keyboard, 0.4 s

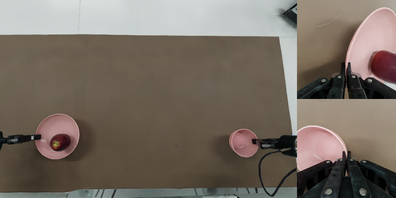R 486 665 -85, -23 97 -1, 97 23 8, 4. L -487 691 -67, 67 74 5, 74 -67 5, 4. Camera 759, 2 99 15, 100 -2 0

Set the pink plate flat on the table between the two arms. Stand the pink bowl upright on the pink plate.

R> x4 L> a1 r1 x4
